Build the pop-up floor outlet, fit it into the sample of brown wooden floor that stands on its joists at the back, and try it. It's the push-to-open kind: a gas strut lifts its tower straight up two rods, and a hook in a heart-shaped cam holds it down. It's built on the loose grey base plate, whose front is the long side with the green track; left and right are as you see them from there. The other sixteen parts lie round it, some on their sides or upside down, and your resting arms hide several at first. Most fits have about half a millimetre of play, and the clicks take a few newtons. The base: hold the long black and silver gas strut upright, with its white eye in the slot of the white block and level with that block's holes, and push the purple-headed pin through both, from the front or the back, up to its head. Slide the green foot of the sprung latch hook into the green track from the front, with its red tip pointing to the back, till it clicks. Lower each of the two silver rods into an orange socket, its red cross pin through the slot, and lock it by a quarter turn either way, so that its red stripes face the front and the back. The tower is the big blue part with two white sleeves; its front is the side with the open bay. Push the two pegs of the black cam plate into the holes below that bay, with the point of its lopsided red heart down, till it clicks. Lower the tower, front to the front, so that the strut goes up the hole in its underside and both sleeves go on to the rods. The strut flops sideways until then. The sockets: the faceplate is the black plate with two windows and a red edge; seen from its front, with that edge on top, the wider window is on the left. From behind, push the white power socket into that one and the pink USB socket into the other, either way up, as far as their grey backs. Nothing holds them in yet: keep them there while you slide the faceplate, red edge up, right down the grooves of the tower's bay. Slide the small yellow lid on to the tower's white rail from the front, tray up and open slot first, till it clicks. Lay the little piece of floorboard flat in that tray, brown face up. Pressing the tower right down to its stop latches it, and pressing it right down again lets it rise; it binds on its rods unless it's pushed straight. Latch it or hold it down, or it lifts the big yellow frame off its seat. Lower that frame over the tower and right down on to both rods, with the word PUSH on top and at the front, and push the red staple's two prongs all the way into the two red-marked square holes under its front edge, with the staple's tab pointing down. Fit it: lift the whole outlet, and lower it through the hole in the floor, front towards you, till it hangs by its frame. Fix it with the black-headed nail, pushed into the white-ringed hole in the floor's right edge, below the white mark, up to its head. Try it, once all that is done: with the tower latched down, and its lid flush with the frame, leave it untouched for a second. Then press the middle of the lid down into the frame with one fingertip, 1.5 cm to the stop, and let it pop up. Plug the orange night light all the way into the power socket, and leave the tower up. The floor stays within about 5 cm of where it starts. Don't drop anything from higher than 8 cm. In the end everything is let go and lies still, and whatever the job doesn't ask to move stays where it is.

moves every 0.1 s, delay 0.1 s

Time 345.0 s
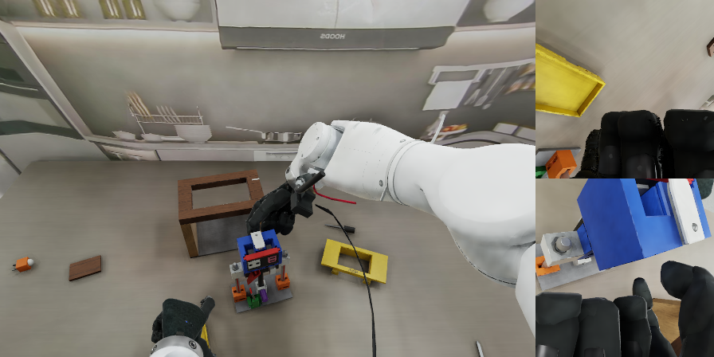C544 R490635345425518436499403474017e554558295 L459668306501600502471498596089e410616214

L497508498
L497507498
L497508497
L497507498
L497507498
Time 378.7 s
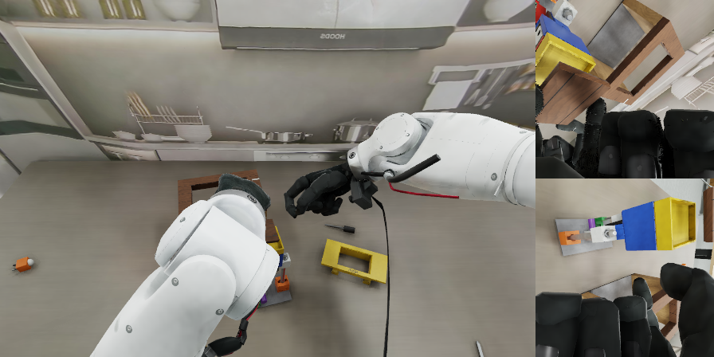C544 R512620348421515441519413454018e581550288 L491612331517598505484498599041e439619253

L504508501e514505486
L504509501e517506483
L504509498
L501505499
hold
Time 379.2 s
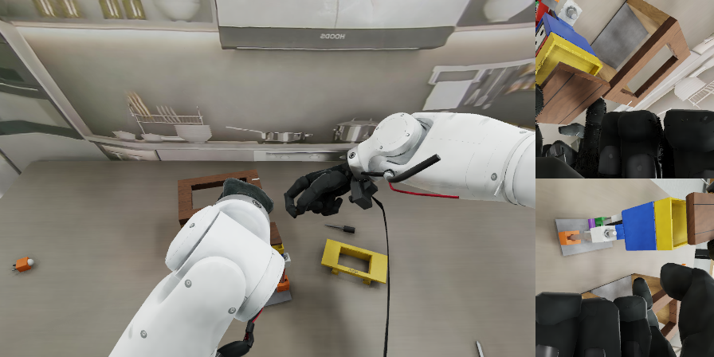C544 R512620348421515441519413454018e581550288 L492615332517598505484498599041e443620250

Le504501496
Le504501496
L501502499
hold
hold
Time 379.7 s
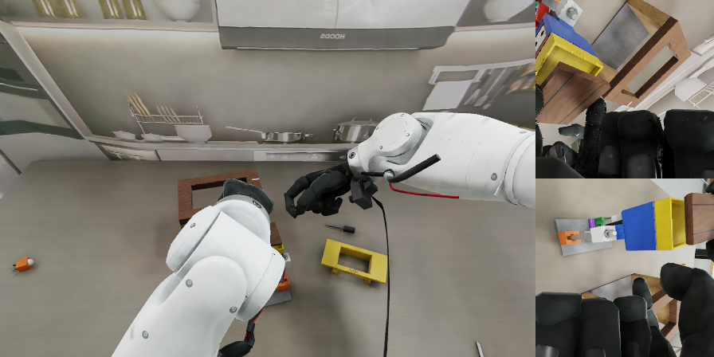C544 R512620348421515441519413454018e581550288 L492615332517598505484498599041e444620249

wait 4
L500501501499501500500
L500503502
L500504502
L500504502499500500500e513502491
L499503501e513502491
L501503498
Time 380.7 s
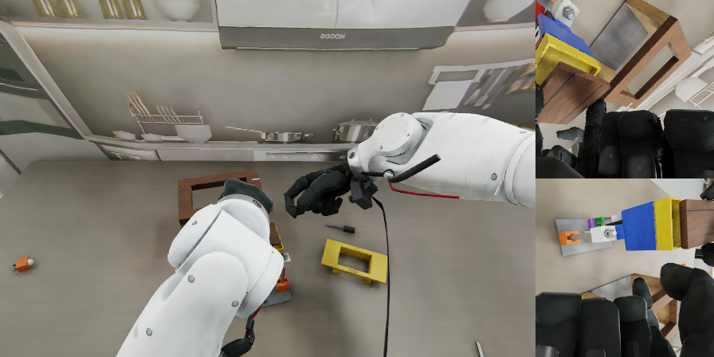C544 R512620348421515441519413454018e581550288 L492616333516599504484499599041e446621248

L500501499
hold
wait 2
L501502500499501499500
L501503500
L500505501499501499500
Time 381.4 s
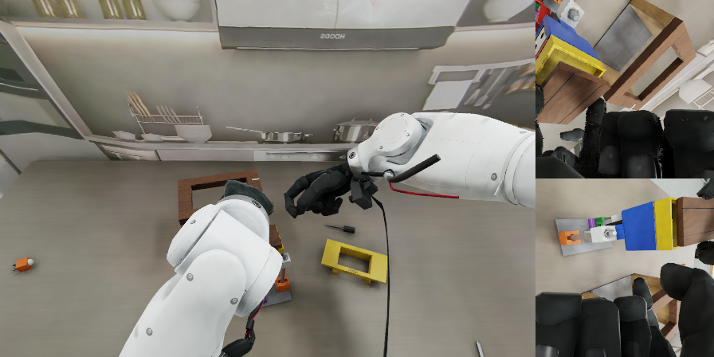C544 R512620348421515441519413454018e581550288 L492617332517598503485500599041e447621246

L501506501e509502489
L500506500500500498500e511502486
L503506498500500495500
L501504499
L500502500
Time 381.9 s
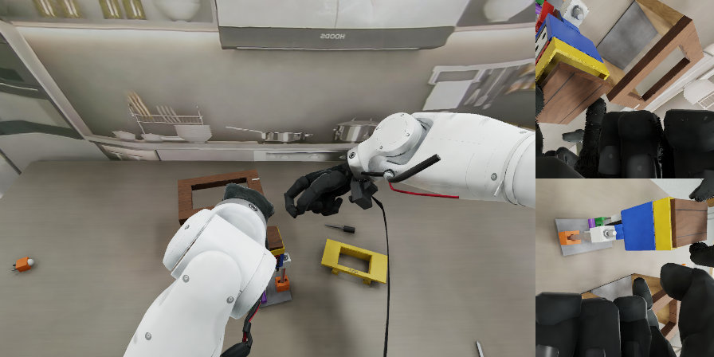C544 R512620348421515441519413454018e581550288 L493619333521598503486500599041e449622242

hold
hold
L500502500
L501503500499499500500
L500503500
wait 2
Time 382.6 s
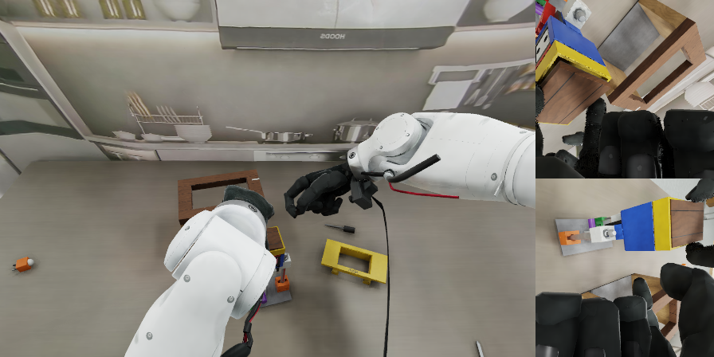C544 R512620348421515441519413454018e581550288 L493620333522598502485501599041e449622242

hold
L500499500500500500515
L500498500500500500515
L500498500500500500508
L500498500e505500498
Le504500497
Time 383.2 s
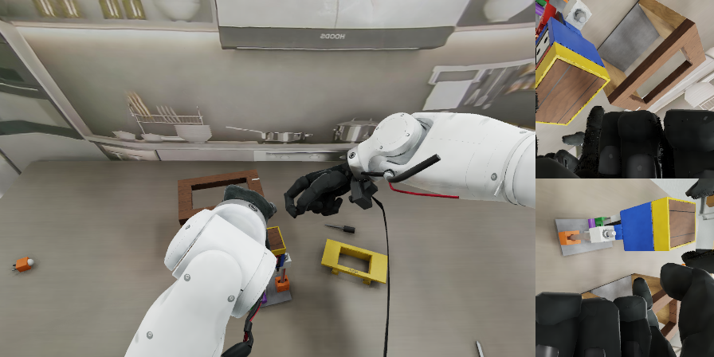C544 R512620348421515441519413454018e581550288 L493619333521598502485501599052e450621242

hold
hold
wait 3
L500487500
L500475500
L502479502
